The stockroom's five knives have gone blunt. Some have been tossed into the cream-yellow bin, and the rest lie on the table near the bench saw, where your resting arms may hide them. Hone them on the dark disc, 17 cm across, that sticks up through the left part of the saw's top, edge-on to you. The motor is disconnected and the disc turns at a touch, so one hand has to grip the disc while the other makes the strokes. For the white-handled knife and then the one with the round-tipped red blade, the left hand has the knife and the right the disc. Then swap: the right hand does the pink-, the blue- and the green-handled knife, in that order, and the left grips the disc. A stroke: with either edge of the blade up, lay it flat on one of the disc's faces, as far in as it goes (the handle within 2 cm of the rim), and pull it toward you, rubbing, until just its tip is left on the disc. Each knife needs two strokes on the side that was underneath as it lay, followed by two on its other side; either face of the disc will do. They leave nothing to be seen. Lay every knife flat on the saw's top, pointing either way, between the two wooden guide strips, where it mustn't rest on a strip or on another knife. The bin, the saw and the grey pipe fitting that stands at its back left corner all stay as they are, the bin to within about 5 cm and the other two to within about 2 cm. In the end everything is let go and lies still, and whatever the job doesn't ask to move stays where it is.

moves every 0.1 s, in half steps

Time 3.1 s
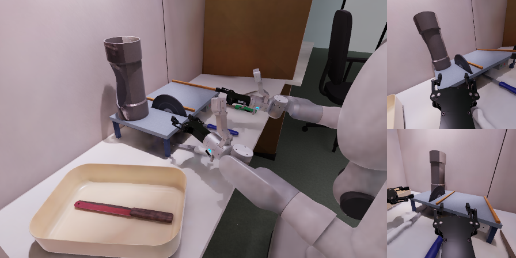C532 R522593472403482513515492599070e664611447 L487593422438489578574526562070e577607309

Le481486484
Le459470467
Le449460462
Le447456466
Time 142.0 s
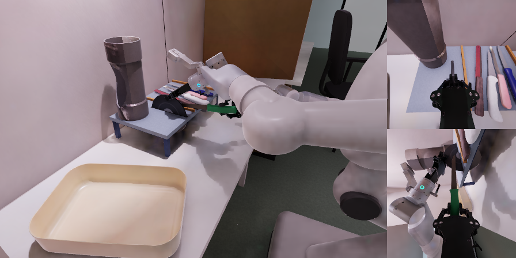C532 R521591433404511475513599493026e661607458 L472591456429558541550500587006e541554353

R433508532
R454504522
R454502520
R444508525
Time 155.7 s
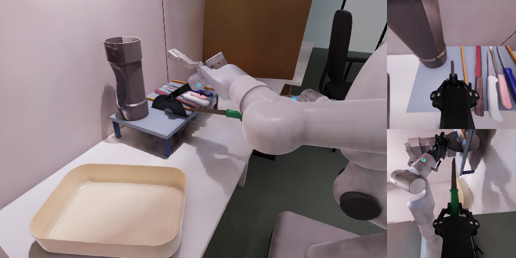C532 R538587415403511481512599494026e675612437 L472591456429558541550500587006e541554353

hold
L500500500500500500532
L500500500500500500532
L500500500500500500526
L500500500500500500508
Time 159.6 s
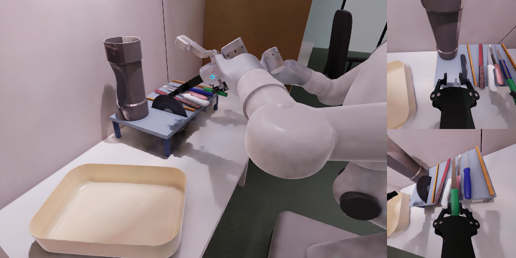C532 R522594482420556519546538580026e646591479 L481576434429558541550500587037e535545328

R486496565521504486490
R484500572523502484490 Le500480498
R485496564519504486490 Le500478498
R485496562519502486490 L498496500
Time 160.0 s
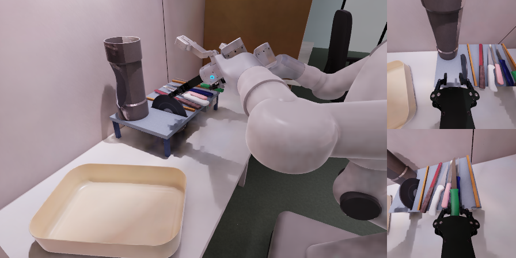C532 R519595494426561529550521584026e641585482 L481576434429558541550500587037e535543328

R485500560521500484490
R485498558519500484490
R486504543513500489490
R487508531509500491490
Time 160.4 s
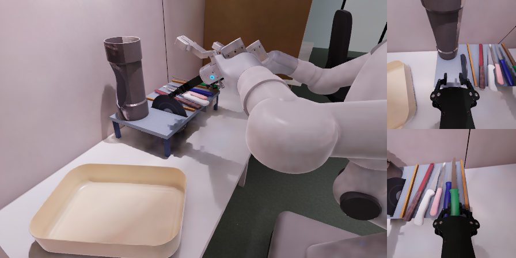C532 R517596504432564536551506586026e636580484 L481576434429558541550500587037e535542328

R490512525505500494490 Le500482500
R492508521506500495490 Le500480500
R494506519506502495490 L498496498
R495504510
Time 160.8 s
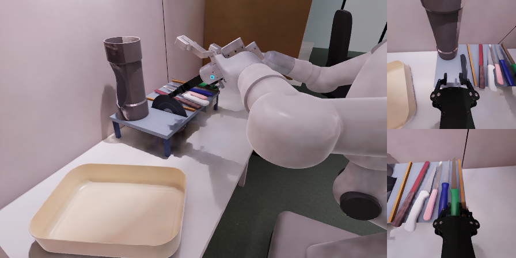C532 R516599507435565538552501586026e634579485 L481576434429558541550500587037e535540328

R495504506e497482510
R495508506500500498490e499482512
R497508514
R497508510
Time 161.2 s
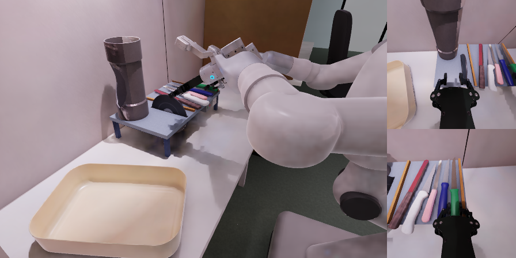C532 R515601508435566538551501586026e634577486 L481576434429558541550500587037e535540328

R499504508 Le500484500
R499500506 Le500486500
R500500504 L498496498
hold
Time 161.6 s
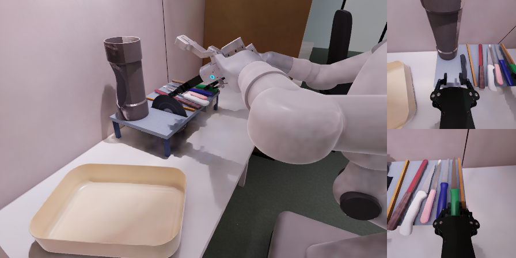C532 R515601509435566538552501586026e634577486 L481575434429558541550500586037e535538328

hold
hold
R500498502502500500514
R500498502502500500507
R500498500500500500506
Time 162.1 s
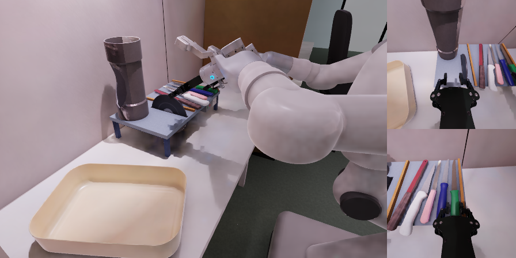C532 R514601509435566539552500586033e634577486 L481576434429558541550500587037e535538328

hold
hold
hold
R502490500
R506478497
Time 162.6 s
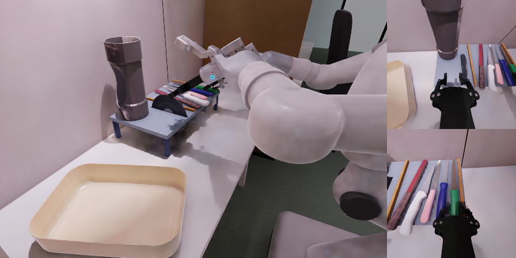C532 R515600509436566539552500586033e634576486 L481576434429558541550500587037e535538328

R519454488
R532440479
R546432472502500500509
R557432465502500500509e534476525
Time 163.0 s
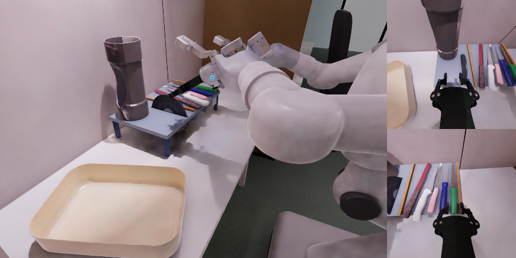C532 R523588504436567539552500585038e637575488 L481576434429558541550500587037e535538328

R559434463500498502509e541464533
R560432471
R544450478
R529464483e524462522
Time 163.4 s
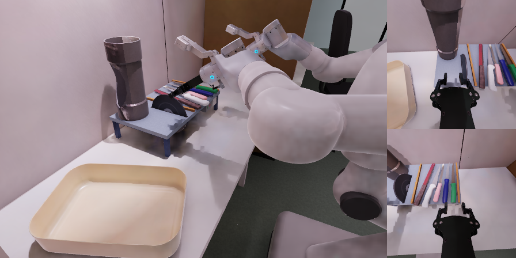C532 R533578498436566538552500586044e643570492 L481576434429558541550500587037e535538328

R513484493e518468517
R504490502
hold
hold
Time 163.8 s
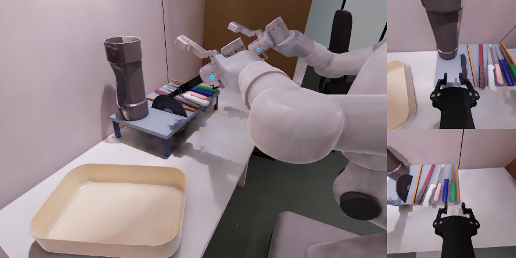C532 R534576498436566539552500585044e645566494 L481576434429558541550500587037e535538328

hold
hold
hold
hold
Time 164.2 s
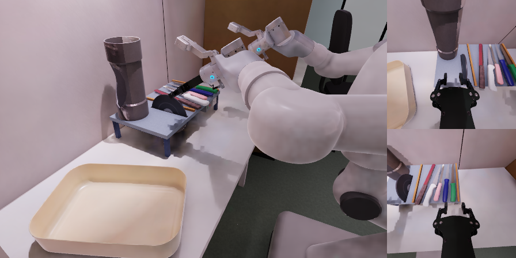C532 R534576498436566539552500586044e645566494 L481576434429558541550500587037e535538328

hold
hold
hold
hold
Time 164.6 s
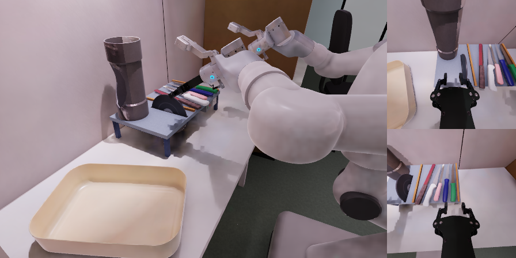C532 R534576498436566539552500586044e645566494 L481576434429558541550500587037e535538328

hold
hold
hold
hold
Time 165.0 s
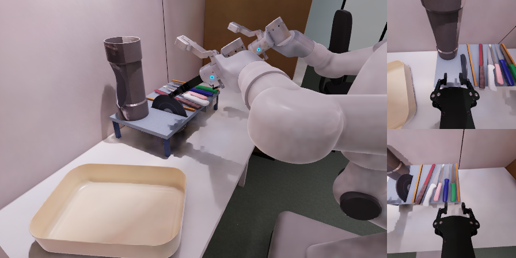C532 R534576498436566539552500586044e645566494 L481576434429558541550500587037e535538328

done
